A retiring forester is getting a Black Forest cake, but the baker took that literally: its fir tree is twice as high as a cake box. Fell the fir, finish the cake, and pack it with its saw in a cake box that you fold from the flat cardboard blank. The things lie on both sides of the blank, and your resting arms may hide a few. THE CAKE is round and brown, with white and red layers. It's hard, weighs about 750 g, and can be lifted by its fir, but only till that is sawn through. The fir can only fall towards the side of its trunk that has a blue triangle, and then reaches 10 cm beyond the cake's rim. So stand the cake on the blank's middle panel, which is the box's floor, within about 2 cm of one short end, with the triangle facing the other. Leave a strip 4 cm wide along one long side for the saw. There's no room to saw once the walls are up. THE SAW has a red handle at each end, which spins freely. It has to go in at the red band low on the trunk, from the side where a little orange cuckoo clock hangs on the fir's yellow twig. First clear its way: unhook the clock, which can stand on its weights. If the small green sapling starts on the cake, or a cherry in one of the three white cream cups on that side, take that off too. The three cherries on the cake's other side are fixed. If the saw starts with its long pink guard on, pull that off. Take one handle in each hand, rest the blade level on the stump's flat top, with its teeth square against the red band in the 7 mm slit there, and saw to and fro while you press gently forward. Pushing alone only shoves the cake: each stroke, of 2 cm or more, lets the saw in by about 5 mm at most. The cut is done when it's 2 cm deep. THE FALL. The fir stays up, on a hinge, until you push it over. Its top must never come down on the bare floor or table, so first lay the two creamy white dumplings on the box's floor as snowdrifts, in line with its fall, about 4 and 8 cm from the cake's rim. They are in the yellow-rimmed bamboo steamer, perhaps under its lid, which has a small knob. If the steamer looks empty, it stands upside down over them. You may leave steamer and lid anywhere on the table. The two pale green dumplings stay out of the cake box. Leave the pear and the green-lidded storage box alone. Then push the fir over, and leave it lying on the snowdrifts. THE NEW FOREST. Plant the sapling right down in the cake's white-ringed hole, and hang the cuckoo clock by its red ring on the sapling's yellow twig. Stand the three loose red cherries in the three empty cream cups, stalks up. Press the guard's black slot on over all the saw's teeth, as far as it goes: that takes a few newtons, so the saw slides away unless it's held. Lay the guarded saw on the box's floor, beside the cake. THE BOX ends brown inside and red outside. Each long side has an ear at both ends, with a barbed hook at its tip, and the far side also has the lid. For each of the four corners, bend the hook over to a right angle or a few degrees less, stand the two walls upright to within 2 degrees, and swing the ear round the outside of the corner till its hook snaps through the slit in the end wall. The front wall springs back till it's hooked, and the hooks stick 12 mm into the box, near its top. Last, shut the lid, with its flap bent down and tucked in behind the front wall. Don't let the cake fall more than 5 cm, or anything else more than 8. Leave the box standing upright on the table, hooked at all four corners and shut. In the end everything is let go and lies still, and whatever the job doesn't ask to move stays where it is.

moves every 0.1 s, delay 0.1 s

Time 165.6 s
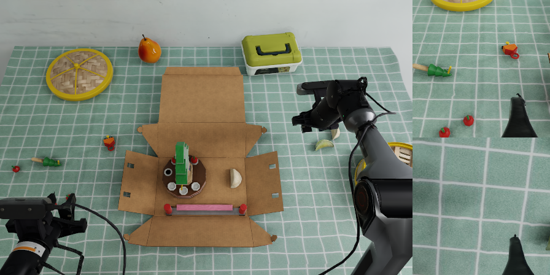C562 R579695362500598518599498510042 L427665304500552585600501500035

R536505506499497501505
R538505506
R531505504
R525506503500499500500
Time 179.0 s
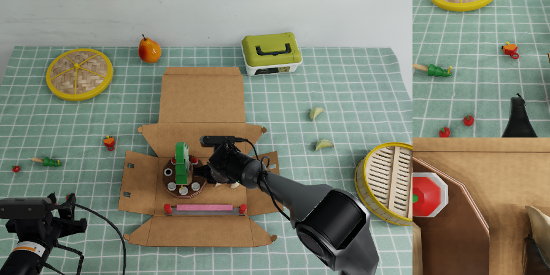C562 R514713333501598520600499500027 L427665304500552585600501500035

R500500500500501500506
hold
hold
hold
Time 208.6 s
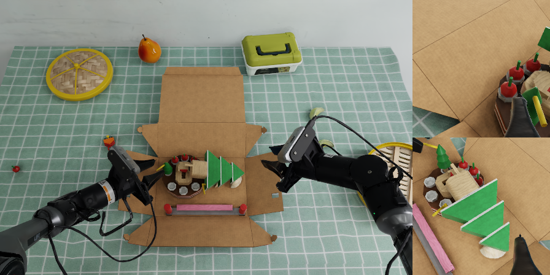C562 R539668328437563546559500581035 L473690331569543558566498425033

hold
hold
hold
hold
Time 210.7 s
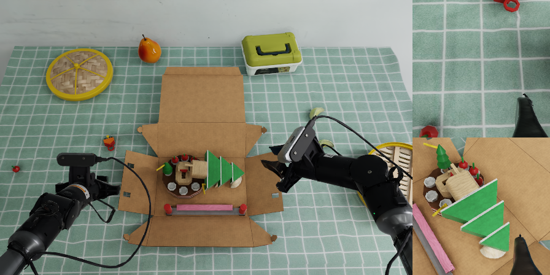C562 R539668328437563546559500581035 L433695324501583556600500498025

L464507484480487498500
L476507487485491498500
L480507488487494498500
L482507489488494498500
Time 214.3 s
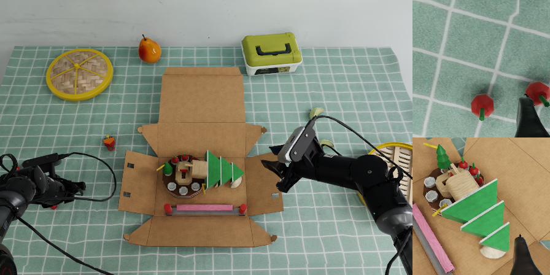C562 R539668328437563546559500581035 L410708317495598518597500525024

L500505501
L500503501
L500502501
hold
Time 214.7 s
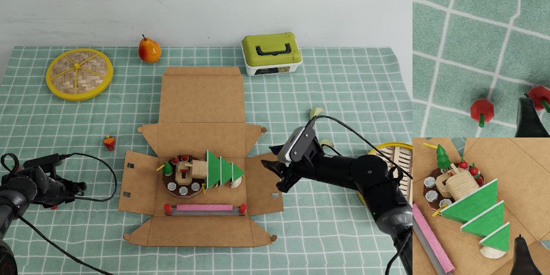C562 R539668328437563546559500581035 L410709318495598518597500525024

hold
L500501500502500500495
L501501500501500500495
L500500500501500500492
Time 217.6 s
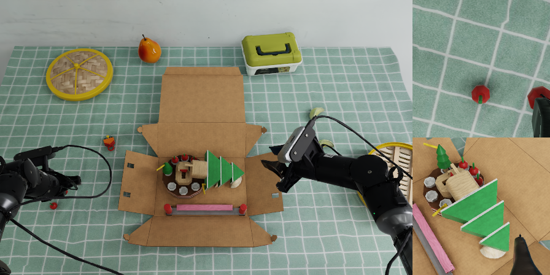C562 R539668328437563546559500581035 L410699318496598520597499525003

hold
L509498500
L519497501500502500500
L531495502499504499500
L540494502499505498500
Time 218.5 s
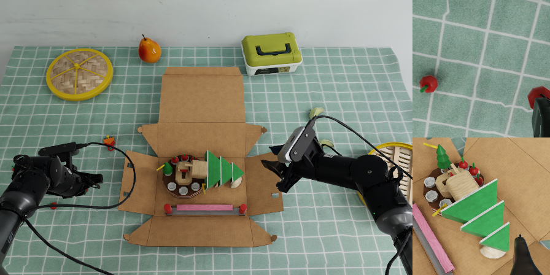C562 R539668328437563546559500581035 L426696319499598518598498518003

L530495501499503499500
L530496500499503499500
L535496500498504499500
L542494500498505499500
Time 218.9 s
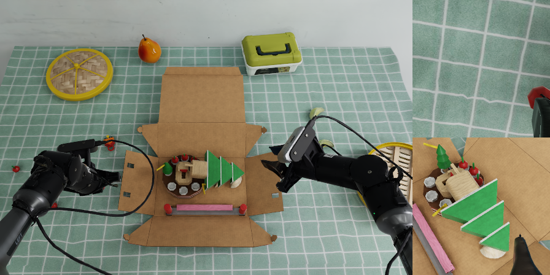C562 R539668328437563546559500581035 L437693319501598518599497514003

L530498500497503500500
L530499499498502500500
L535498499498503500500
L542497498499504500500
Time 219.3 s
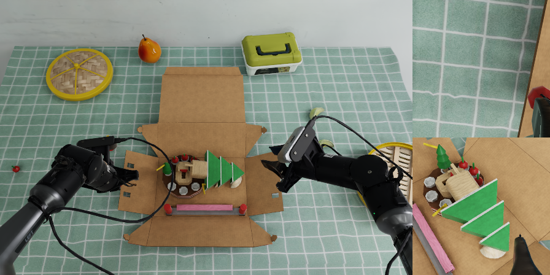C562 R539668328437563546559500581035 L448691320502598517599496510003

L530499498499503500500
L530500498499503500500
L535500498499503500500
L543499498500504500500
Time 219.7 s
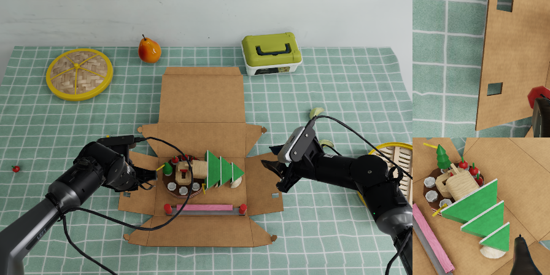C562 R539668328437563546559500581035 L459689319503598518600495506003

L530500498
L530503499500502500500
L534504499500503501500
L537505500500503500500
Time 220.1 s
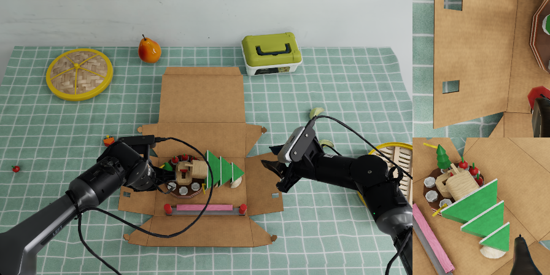C562 R539668328437563546559500581035 L471688319505598519600495503003

L540508501500503501500
L539511503500503501500
L532510502
L526512503499502502500
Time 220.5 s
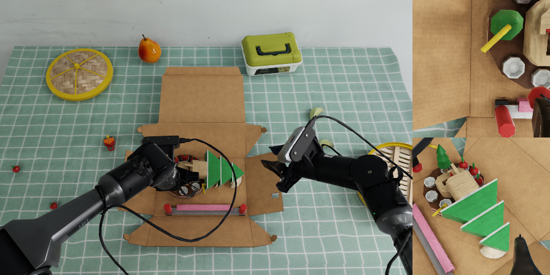C562 R539668328437563546559500581035 L483690320505598519600495500003

L523513504
L521514504499501503500
L517513502
L514511501
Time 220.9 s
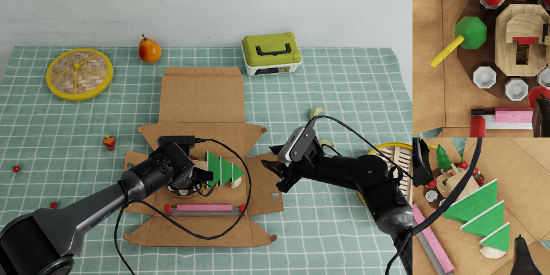C562 R539668328437563546559500581035 L491693322504598519600496499003

L511509501
L509509501
L509509501499501502500
L509509501
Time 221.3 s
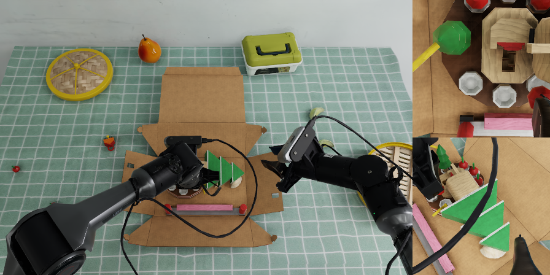C562 R539668328437563546559500581035 L494695323503598519600497499003

L509509501
L507508499500501502500
L505506498
L503505498
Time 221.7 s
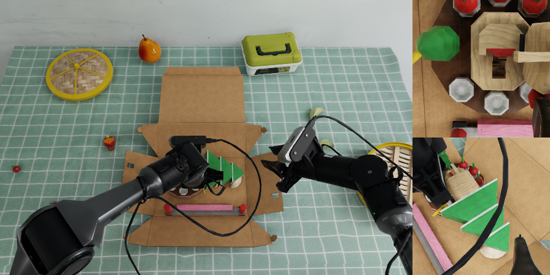C562 R539668328437563546559500581035 L496697324502598519600499498003

L502504498
L502504498
L502503498
L501502499
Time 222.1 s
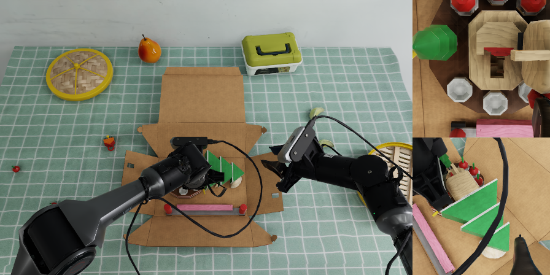C562 R539668328437563546559500581035 L496698324501598519600499498003

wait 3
L499502501
L499504501
L498506501
L498508501
L498509501
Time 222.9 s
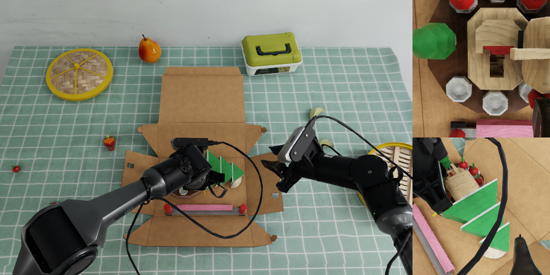C562 R539668328437563546559500581035 L496699323500598518600500498003

L499510502
L499507502
L499505502
L499503502
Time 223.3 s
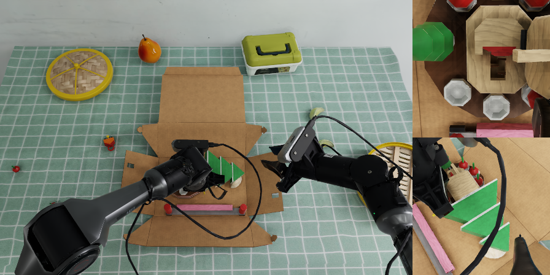C562 R539668328437563546559500581035 L496701323500598518600500497003

L498502502
L498502501
L499502501
hold
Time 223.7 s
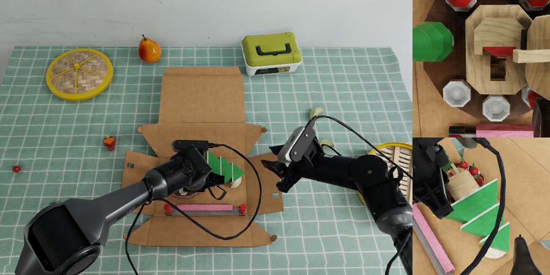C562 R539668328437563546559500581035 L496701323500598518600500497003

hold
L499500501500499500514
L499500500500499500507
hold
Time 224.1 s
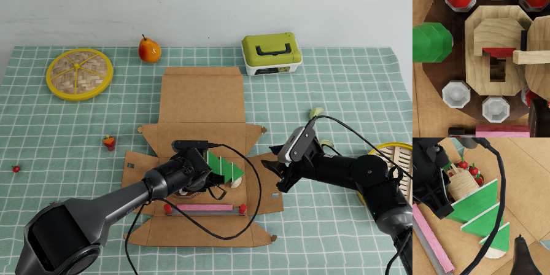C562 R539668328437563546559500581035 L496701323500598518600500497010

hold
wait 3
L500493500
L500486499
L500476497
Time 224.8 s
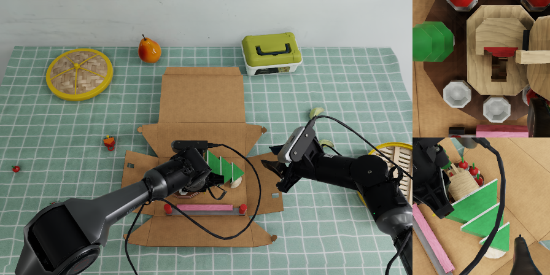C562 R539668328437563546559500581035 L496701323500598518600500498009

L501466494
L500467494
L500472493
L501482494
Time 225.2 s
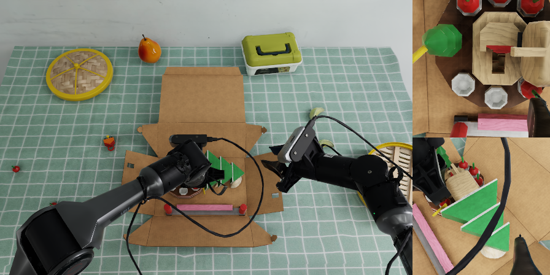C562 R539668328437563546559500581035 L495693324500598519600500499009

L502489494
L502493495
L503493496
L503493496
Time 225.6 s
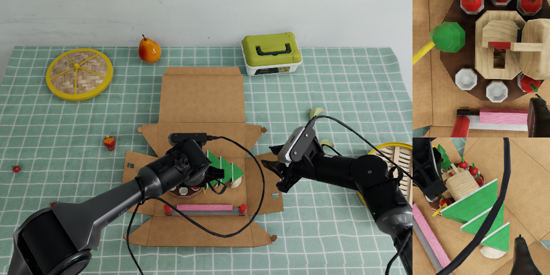C562 R539668328437563546559500581035 L495692323500598519600500500009

L503493496
L502495497
L501497498
L501499498
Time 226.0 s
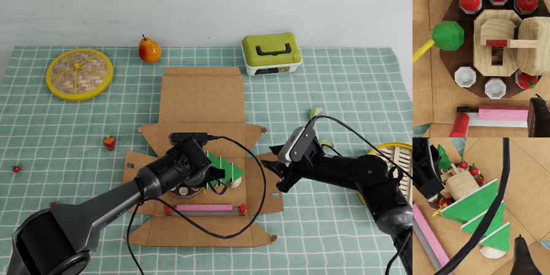C562 R539668328437563546559500581035 L496690323500598519600500499009

hold
hold
hold
hold
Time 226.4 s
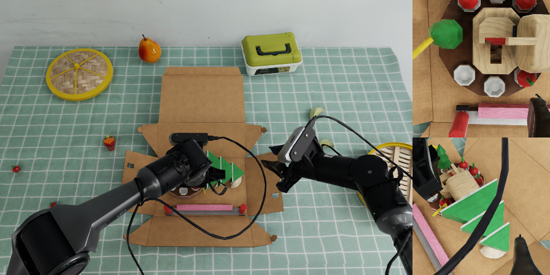C562 R539668328437563546559500581035 L496690322500598519600500498009

hold
L490500500499498500500
L481501500499496500500
L467503498499493500500
L458506498499490501500
L460506498499490500500
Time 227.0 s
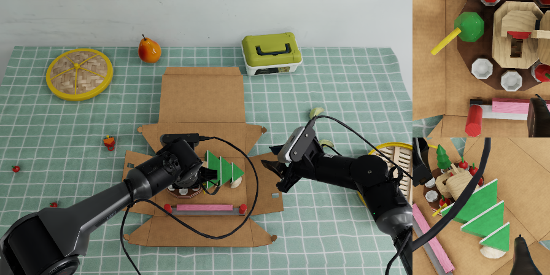C562 R539668328437563546559500581035 L489689321499598518600501502009

L461506499500490499500
L460506499500489499500
L458506498500489499500
L457506498501488500500
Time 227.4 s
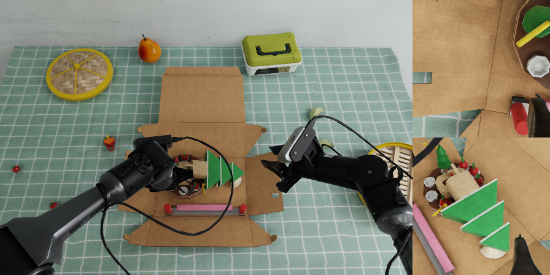C562 R539668328437563546559500581035 L475690320497599516599501513009

L457506498501488500500
L456507498501489500500
L456507497501489499505
L455507497501489500505
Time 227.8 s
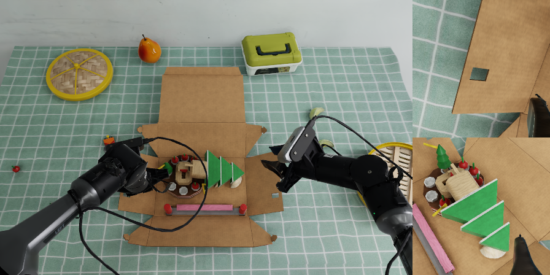C562 R539668328437563546559500581035 L461691318495599516597501526010

L456507497501490500500
L456507496501490500500
L456507496501490500500
L457507496501489500500
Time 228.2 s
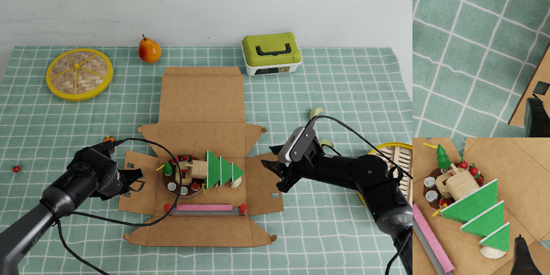C562 R539668328437563546559500581035 L446692316492599515593501538013

L457508496501489500500
L456508495501489500500
L456508494501490500500
L456508494502490501505
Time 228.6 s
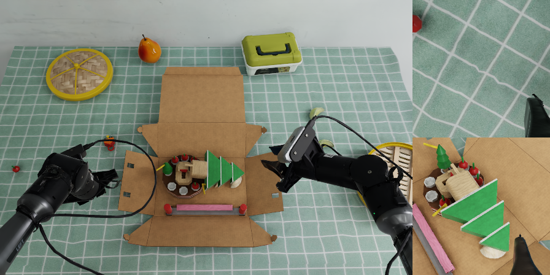C562 R539668328437563546559500581035 L432694314490599514587501550013

L457508494502490501505
L457508495502489501500
L471506497501493500500
L474505497501494500500
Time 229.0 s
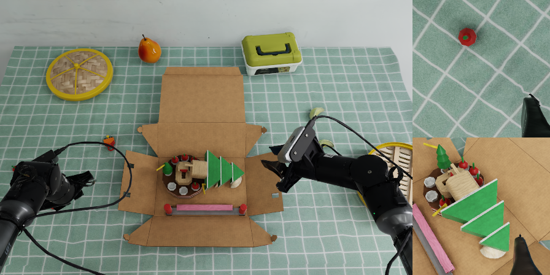C562 R539668328437563546559500581035 L418695312488598514580501560018

L475506497501494500500
L475506496501494500500
L478507497501495501500
L482507497501496501500
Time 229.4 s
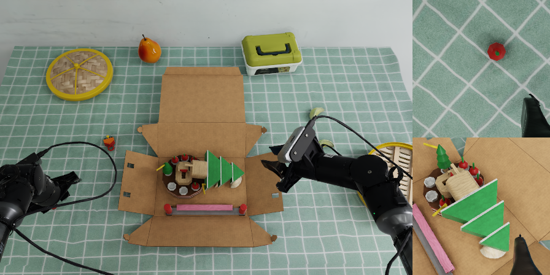C562 R539668328437563546559500581035 L410695311487598514576501565018

L487506498500497500500
L488506498500497500500
L490506499
L490507499500497500500
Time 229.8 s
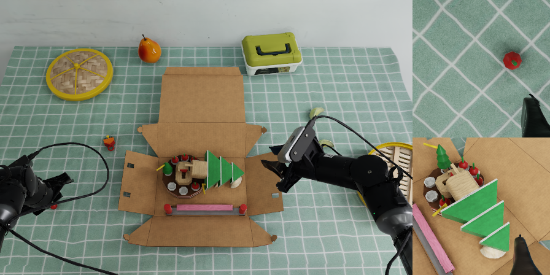C562 R539668328437563546559500581035 L406696311486598515574500568018

L489507499
L489507499500497500500
L491507499
L495507500
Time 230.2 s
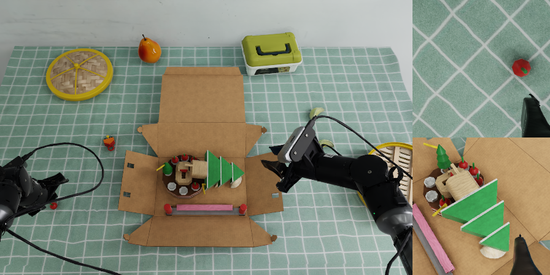C562 R539668328437563546559500581035 L403696310485598515572500570018

L497507500
L498507500
L498506499
L498506499
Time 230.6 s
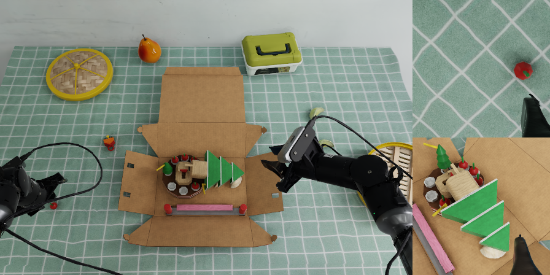C562 R539668328437563546559500581035 L402696310485598515572500570018

L499505499
L499503500
hold
hold
